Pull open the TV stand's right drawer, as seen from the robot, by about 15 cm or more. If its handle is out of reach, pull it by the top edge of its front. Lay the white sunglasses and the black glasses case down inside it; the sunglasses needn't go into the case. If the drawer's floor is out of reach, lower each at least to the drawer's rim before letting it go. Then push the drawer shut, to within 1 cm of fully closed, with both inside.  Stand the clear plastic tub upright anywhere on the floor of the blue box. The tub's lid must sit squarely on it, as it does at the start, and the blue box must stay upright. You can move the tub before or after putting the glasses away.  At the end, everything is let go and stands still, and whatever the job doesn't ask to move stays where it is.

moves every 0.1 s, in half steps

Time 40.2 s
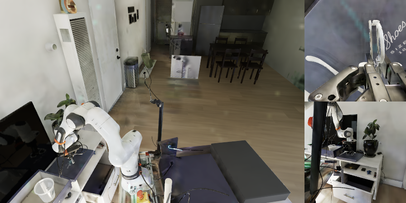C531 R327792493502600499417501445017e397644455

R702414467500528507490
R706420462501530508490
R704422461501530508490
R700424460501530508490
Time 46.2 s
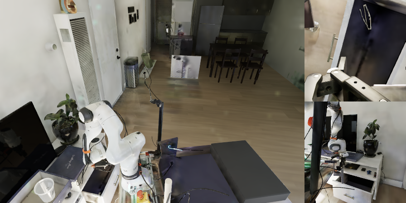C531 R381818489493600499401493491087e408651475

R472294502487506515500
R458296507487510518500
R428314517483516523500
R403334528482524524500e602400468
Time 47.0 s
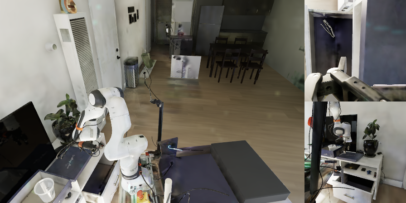C531 R355777493470595487406472518087e430625471

R284518558472538539500
R281530563469540539500
R283534567469542539500
R283532569470544540500
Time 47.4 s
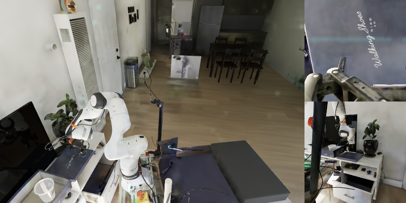C531 R329778498453587482415462537087e426638481

R302526568474542536500
R322522568478540533500
R356520565483534527500
R380518559488528523500
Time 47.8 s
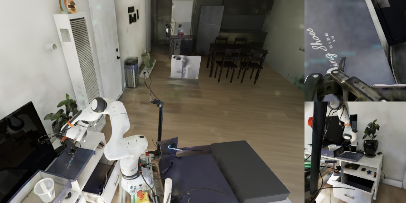C531 R308781502440578480426457553087e422653488

R415514552494522515500
R441510546497518510500
R459504542500516507500
R467500538501514506500
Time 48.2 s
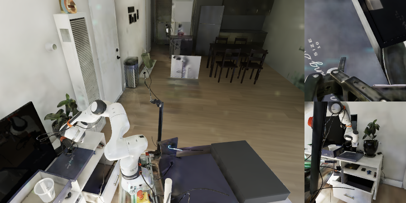C531 R302782503437575480430457556087e420659489

R471500536502512507500
R476502529501508506500
R485504521500506503500
R493504512
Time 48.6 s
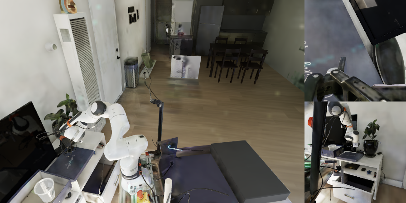C531 R299782507435574483433455559087e419662490

R496500505
hold
R501496498
R504496498
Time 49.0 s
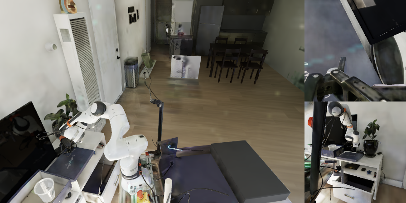C531 R298782508434574484434454560087e418663489

R504498498
R506498499
R506498499
R506498499
R506498499
R506498499
R479510509
R454520519
R454520519
R435530522
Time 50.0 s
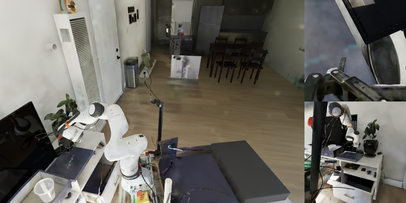C531 R294783510435574485434454560087e415664487

R425542525
R436542523
R433548528
R432552529
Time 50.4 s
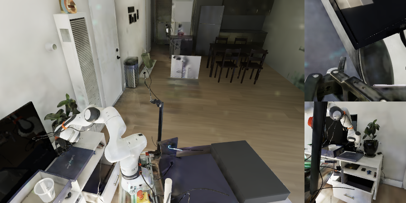C531 R286786512435574485434454560087e408670483

R447544525
R455544521
R465542517
R471542516
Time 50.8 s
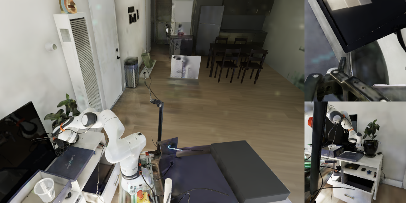C531 R280788514435574485434454560087e404676481

R477544515
R479544512
R483546510
R484546508
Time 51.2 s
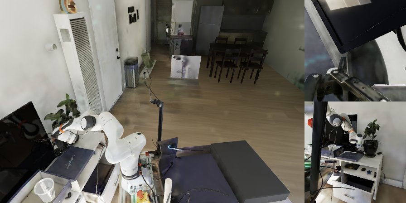C531 R277792515434574485435454560087e402682479

R484546508
R487546508
R489544509
R491540509
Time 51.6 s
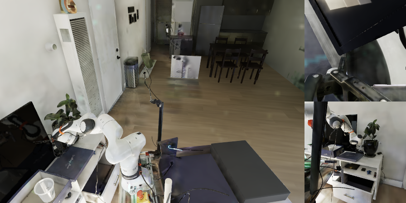C531 R274795516434574485435454560087e400687477

R491540509
R492540507
R492538507
R498534506
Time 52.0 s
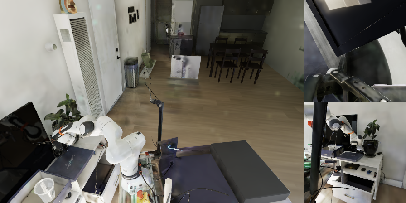C531 R273797516434574485435454560087e400691475

R501530506
R504526505
R506524505
R506524505
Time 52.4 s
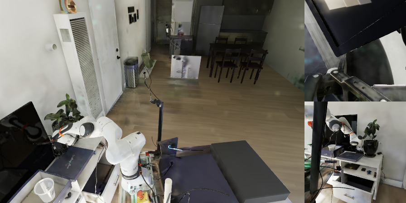C531 R272798516434574484434454560087e399693474

R506520505
R504516505500498500460
R503512502500500500460
R503508500500500500460
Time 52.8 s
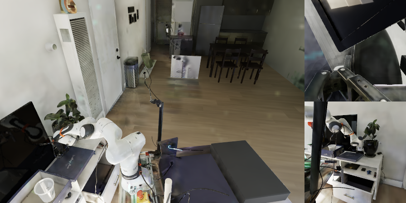C531 R273801517435574484434455560072e399696474

R500500500502500501460
R498498499502500501460
R498498499500500500460
R498498499500500500460
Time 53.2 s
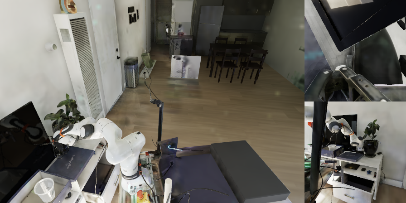C531 R273801517435574484434455560070e399696474

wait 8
R506484502504508505490
R509472504506516509490
R515460503506524512490
R522448497506526512490
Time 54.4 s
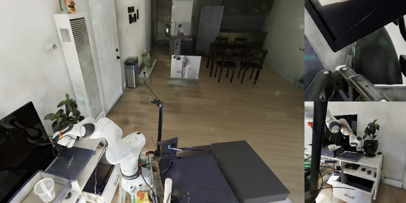C531 R272800519431572493442450564070e400695475

R526438494508524513490
R530432492508524513490
R533430489508524513490
R535432489507524510490
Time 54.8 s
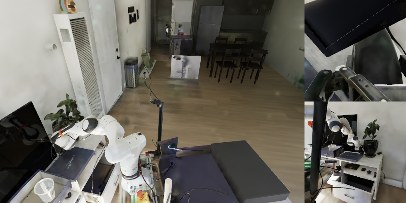C531 R274794521426567505455444570070e402691478

R535434489509522509490
R537438490507522508490
R556450491503524500490
R574460494497526490490
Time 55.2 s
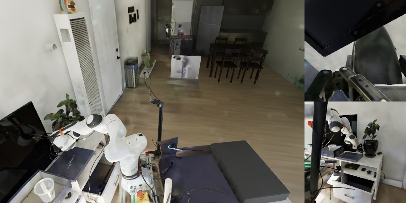C531 R278787521425564518467441574070e407689483

R604466487498510479490
R627462479500494470490
R663452470502474460490
R696450465504462451490
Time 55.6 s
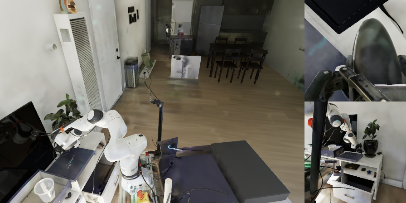C531 R292787520434573518462447575070e410675485

R721448459504454444490
R741448455505452442490
R747444450506452440490e515268377
R747444443505454442490
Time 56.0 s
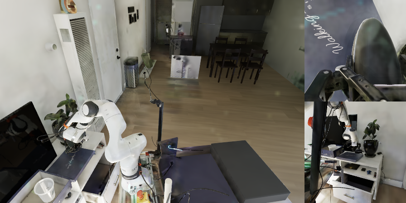C531 R316785518449585507436456563070e411650479

R745446436504456441490
R741448431503458442490
R738456429500458443490
R736462428499458444490
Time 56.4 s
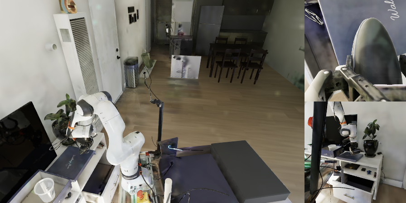C531 R350780514478597500411479541070e412630462

R725494429499460450490
R713524433500460453490
R669582438499468467490
R628626447499476477490
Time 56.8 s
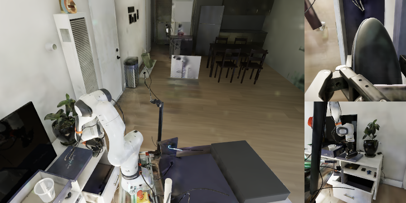C531 R377784508499600499403500526070e413627457

R578662465500482493490
R543690479502486501490
R519704487500490507490
R502710497500494510490
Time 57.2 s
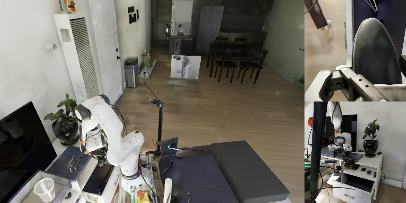C531 R385809504502600500402502520070e407643468

R485710504500496510490
R471708506500498510490
R458706507500496510490
R448704507501496508490
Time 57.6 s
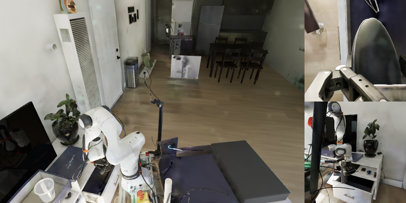C531 R382837505500600500402500520070e403670477

R454704506501496508490
R462702507502496507490
R476686502501496506490
R484670501
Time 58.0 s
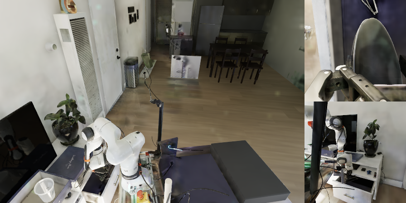C531 R378864505498600500402498520070e402697476

R490636503
R492606504
R492566504
R492538501
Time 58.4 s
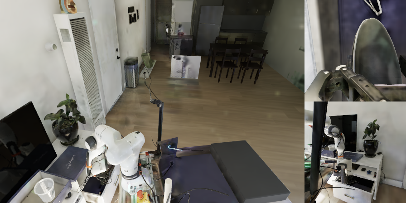C531 R378878506497600501402497519070e404712473

R496518499499500502517
R498508496497500500517
R502506494498500499517
R506506492497500498511
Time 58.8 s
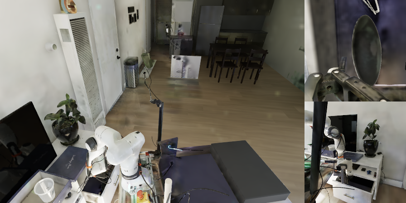C531 R376879507496600501402496518086e405715472

R507506490
R506504492
R505502496
hold
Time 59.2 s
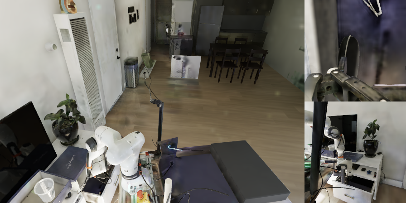C531 R377880506497600500402497518087e405715472

hold
hold
hold
hold
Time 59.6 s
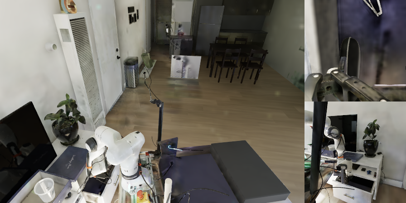C531 R377880506497600500402497518087e405715472

hold
hold
hold
hold
